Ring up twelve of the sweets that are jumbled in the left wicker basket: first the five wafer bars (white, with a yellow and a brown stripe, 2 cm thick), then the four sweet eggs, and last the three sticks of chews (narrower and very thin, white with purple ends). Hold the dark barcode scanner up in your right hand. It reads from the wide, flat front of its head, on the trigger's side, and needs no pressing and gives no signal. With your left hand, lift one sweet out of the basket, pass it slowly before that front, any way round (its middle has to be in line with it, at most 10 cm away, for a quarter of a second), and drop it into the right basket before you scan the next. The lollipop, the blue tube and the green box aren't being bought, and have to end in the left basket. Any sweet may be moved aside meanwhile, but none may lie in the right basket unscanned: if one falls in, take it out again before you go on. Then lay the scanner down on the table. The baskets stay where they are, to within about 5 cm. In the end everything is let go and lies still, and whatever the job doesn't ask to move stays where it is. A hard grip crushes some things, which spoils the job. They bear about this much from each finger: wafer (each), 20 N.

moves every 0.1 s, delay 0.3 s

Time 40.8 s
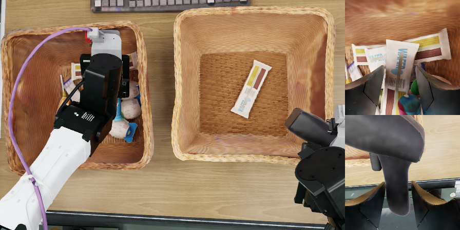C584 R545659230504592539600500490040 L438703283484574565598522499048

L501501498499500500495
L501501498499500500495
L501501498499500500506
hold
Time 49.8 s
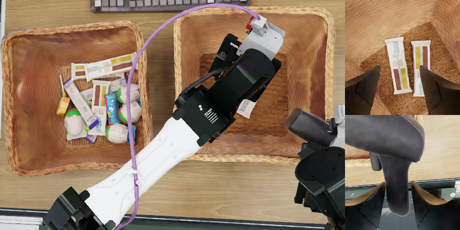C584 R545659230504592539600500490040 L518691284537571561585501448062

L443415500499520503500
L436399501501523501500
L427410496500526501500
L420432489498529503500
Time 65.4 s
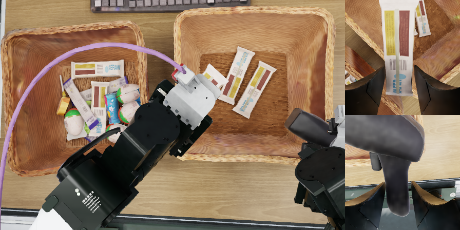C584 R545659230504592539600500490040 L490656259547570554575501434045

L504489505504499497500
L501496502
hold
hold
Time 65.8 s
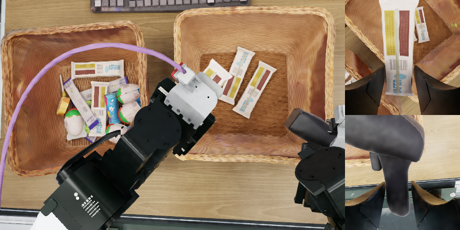C584 R545659230504592539600500490040 L492652261549565558576502435045

hold
L509498497500499500500
L519497495501497499500
L539495492502493498500
L554497490502489497500
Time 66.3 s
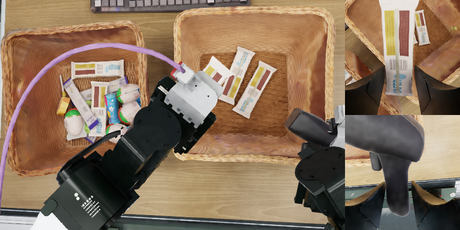C584 R545659230504592539600500490040 L493651261548564559577502436045

L556500494502486497500
L550504497503484497500
L527510507502486498500
L511514515502488499500
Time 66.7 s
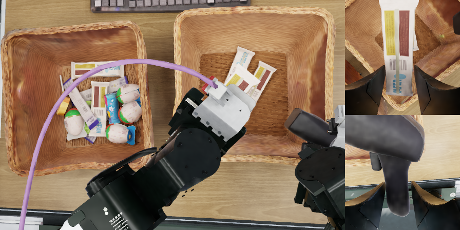C584 R545659230504592539600500490040 L509649255549561562578501438045

L500514519501491500500
L498514519501494500500
L498516518501495501500
L498519517500496502500
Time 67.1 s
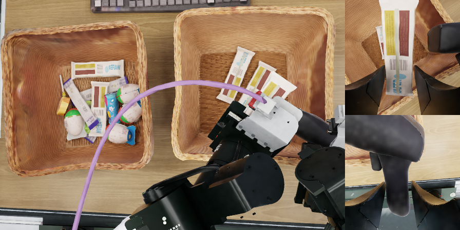C584 R545659230504592539600500490040 L518652255545559567583500444045

L498522516500497502500
L498526515499498503500
L497528515499498504500
L497529514498498504500
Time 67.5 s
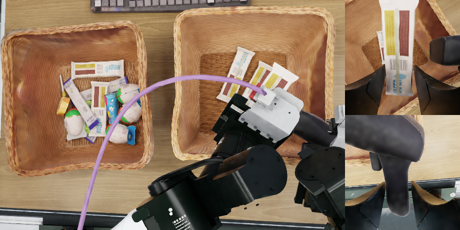C584 R545659230504592539600500490040 L520653258545557569584499446045

L499537516498499505500
L501544519497499505500
L502563523494500507500
L503578525491501508500
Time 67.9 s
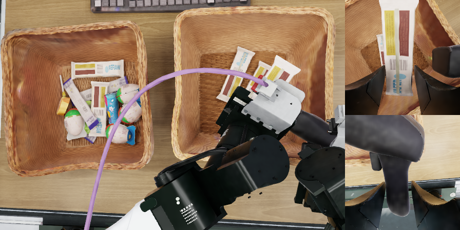C584 R545659230504592539600500490040 L522656261544556570585498447045

L500583520489501509500
L498580514489502509500
L496561507491502508500
L496544504493502505500
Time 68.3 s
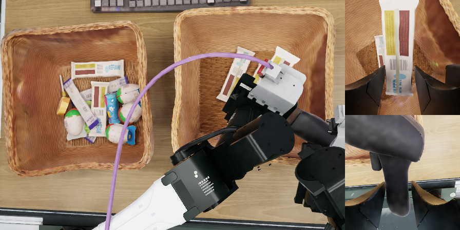C584 R545659230504592539600500490040 L524675269540563567586499449045

L494527503495501504517
L493518502496501503517
L492515502497501503514
L492515502497501503500
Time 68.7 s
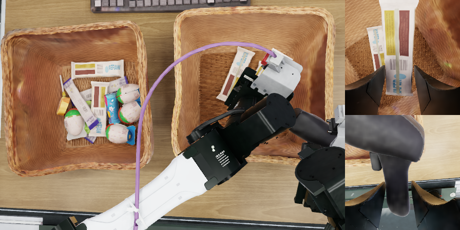C584 R545659230504592539600500490040 L525685270538567563586500448047

L491515501497501503500
L491516501497500504500
L491516501497500504500
L492515499497501504500
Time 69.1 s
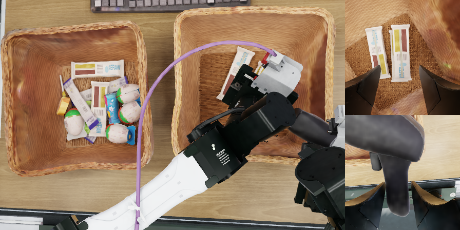C584 R545659230504592539600500490040 L525685270539567563585499448060

L494513497498501504500
L496508496498501503500
L499503497
L500500498
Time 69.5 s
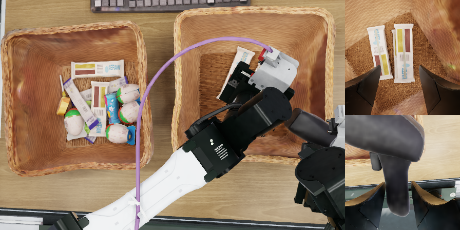C584 R545659230504592539600500490040 L523688271537569562585500448060

L499500498
hold
hold
hold
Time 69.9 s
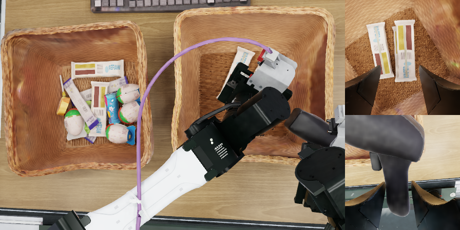C584 R545659230504592539600500490040 L523689271537570561585501448060

L501498500
L502498500
L502497500
L502497500
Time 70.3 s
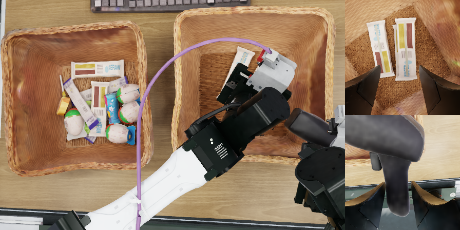C584 R545659230504592539600500490040 L522689270536571561585501448060

L502497501
L502497501
L502497501
L502497501
L502497501
L501497501
L501497501
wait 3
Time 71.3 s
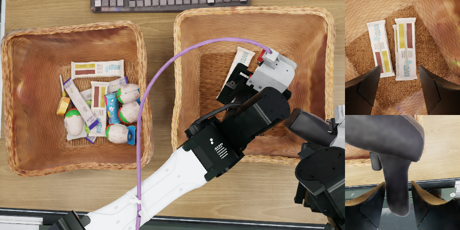C584 R545659230504592539600500490040 L523689271537571561585501448060

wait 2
L493493501500495500495
L486485502499489500495
L468467504497477500495
L453449507496465500500
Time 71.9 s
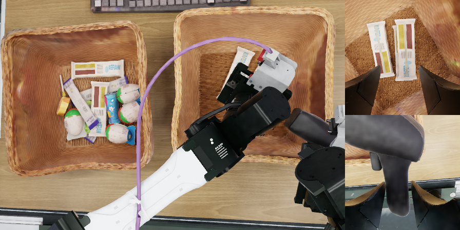C584 R545659230504592539600500490040 L522689271536571561586501448058

L435437508495455500500
L419432509495448500500
L402444506493443500500
L392459502490441501500
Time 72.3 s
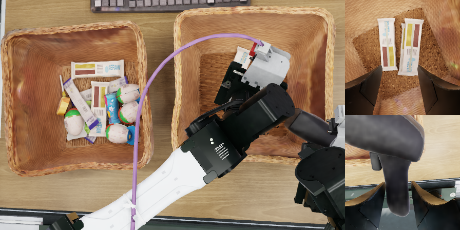C584 R545659230504592539600500490040 L515675273520572566596497473056

L386482498489441501500
L385498496489442501500
L387517494489443500500
L392521493491444498500
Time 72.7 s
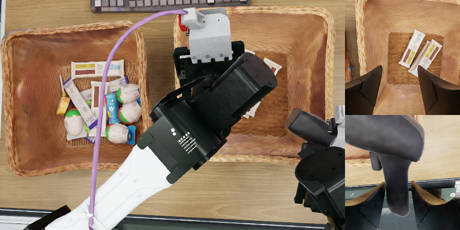C584 R545659230504592539600500490040 L494657279495574567597489520056

L399530494494445498500
L405535494497447497500
L417542494499450497500
L427548496500453497500
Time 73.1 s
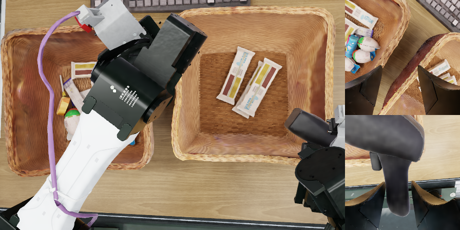C584 R545659230504592539600500490040 L463664282465582546572492569056

L443545500502460497500
L455543501503466497500
L470537500501475498500
L479534497499481499500
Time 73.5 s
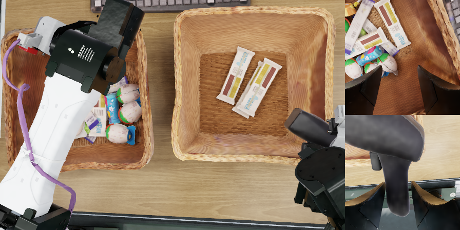C584 R545659230504592539600500490040 L439678283450584523532494595056

L487525495497488500500
L491517492497493500500
L492512490496495501500
L492510488495497501500
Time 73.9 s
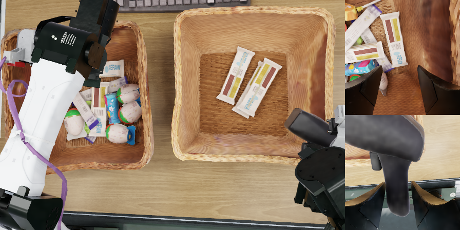C584 R545659230504592539600500490040 L433686286449585516512488599056

L492510487495497502500
L492510487494498502500
L493508489495498502500
L495504492497499502500
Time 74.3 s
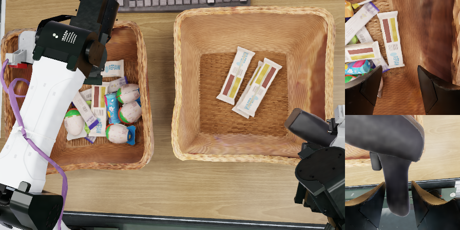C584 R545659230504592539600500490040 L433687286450585515509488599056

L497502494497499501500
L497501494
L498499497
hold
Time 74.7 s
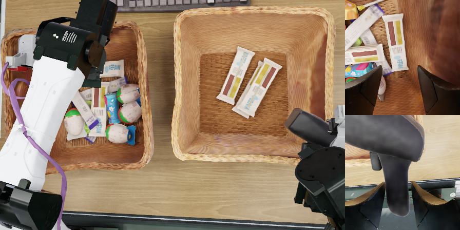C584 R545659230504592539600500490040 L431689285449585512508491599056

hold
hold
L500499502
L500499502
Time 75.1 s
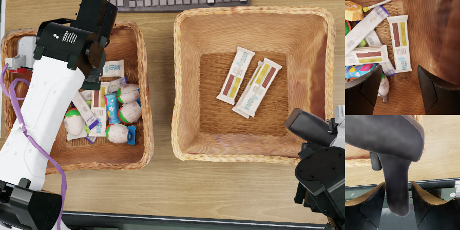C584 R545659230504592539600500490040 L431689284448585510507492599056

L500499502
L500499502
L500499502
L500499502
L500498502
L501498502
L501498502
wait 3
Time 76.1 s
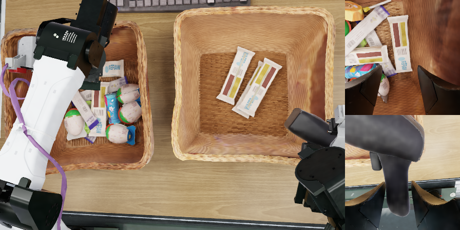C584 R545659230504592539600500490040 L431689284448585511507492599056

hold
L499509500502500496500
L499519501503500491500
L499535501505501486500
L500541503508501480500
L505529509511502482500
L510517516512503485500
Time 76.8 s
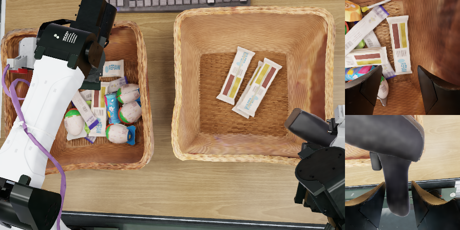C584 R545659230504592539600500490040 L429696283451587508506494600056

L513503519512504490500
L513498514509504493500
L510496507506503495500
L508495503504502496500
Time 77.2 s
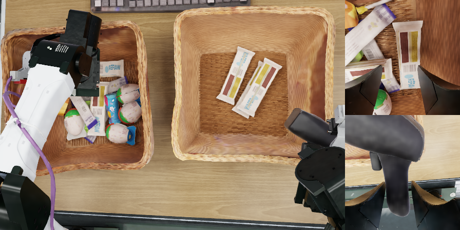C584 R545659230504592539600500490040 L428705283461592510504490599056

L506495500503502496500
L506495499503502496500
L505495499503502497500
L504494500502501498500
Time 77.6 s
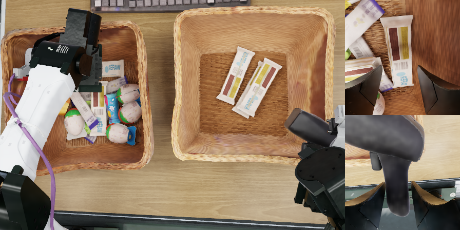C584 R545659230504592539600500490040 L429706285464592513504487599056

L502496502
L501499502
hold
hold
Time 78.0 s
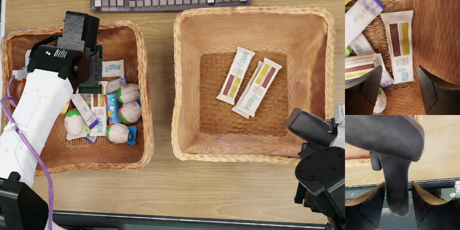C584 R545659230504592539600500490040 L430704284466593515505485599056

hold
L500503502
L500506502
L500507502
L500510502
L500513501499500500500
L500514500
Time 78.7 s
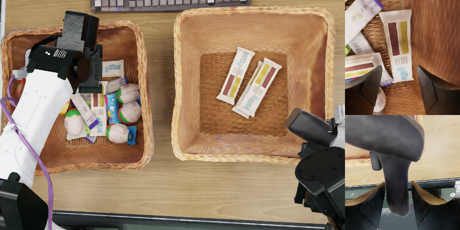C584 R545659230504592539600500490040 L430704285466593517505484599056

L500517499
L500520497497500499500
L499521496497500500500
L499524495496500500500
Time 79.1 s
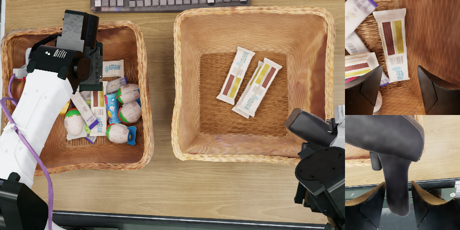C584 R545659230504592539600500490040 L431704287467592519505481598056

L498525496496500500500
L499523497496500500500
L498525496496500500500
L498525496496499500500
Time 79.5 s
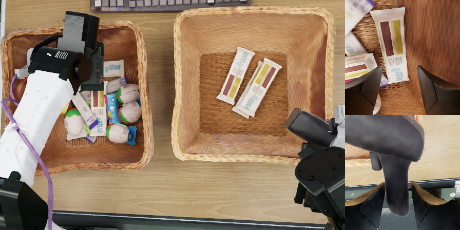C584 R545659230504592539600500490040 L431706287468593520505481598056

L498524496495499500500
L497522496496499500500
L497520497496499500500
L497518498497499500495
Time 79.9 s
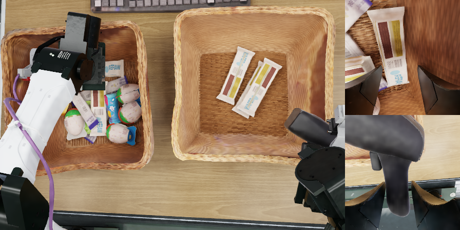C584 R545659230504592539600500490040 L431708287468593520505481598055

L497517498497499500495
L497517497497499500491
L497515497497499500491
L497511498498499500491
